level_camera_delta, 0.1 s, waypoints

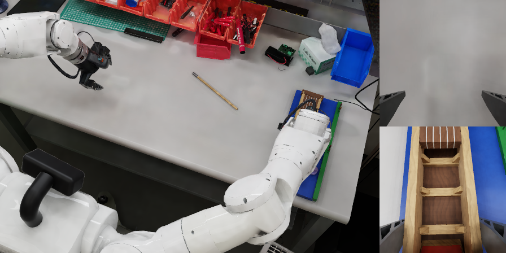R 351 1140 637, 19 86 47, 93 0 -38, 66. L -290 1094 849, 31 93 20, -30 30 -91, 81. Camera 1181, 0 86 51, 100 0 0

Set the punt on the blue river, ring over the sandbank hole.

R500502499499499500512 L500500500500500501499
